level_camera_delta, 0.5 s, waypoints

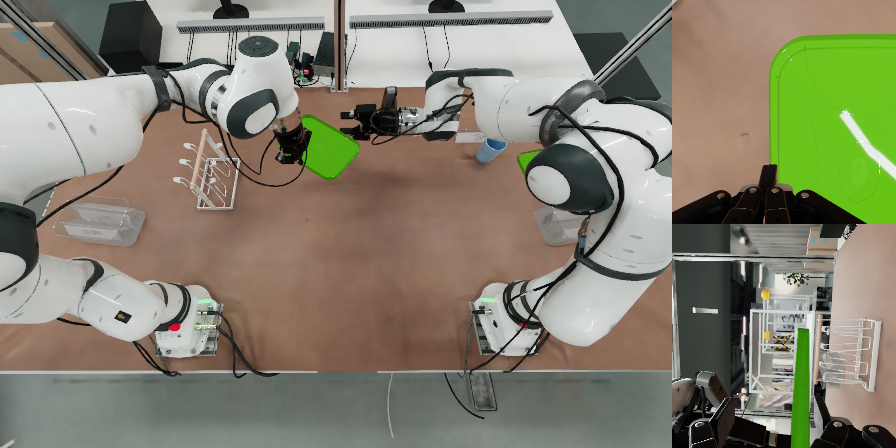R 12 652 579, -100 -3 -2, -3 100 4, 69. L -116 662 451, 6 100 1, 62 -5 79, 1. Camera 936, -1 94 35, 100 1 0

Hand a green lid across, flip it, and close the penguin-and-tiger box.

R487523502494500496501 L504497504502500504499
